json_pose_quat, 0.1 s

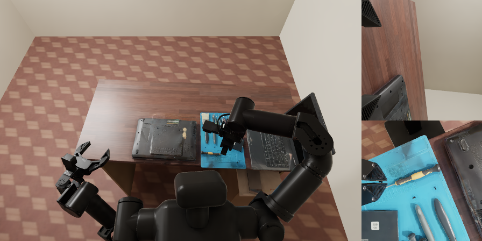R 355 -166 61, 1 0 -100, 91 -42 1, 3. L 378 438 122, 90 -36 -25, -38 -93 -1, 103. Camera -91 44 1098, 52 0 -85, -1 -100 -1
{"right": {"position": [0.355, -0.166, 0.061], "rotation": [0.002, 0.843, 0.537, 0.002], "gripper": 0.003}, "left": {"position": [0.378, 0.438, 0.122], "rotation": [0.113, 0.776, -0.155, 0.601], "gripper": 0.103}}

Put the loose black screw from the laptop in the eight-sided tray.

{"right": {"position": [0.344, -0.189, 0.060], "rotation": [0.001, 0.843, 0.538, 0.000], "gripper": 0.000}}
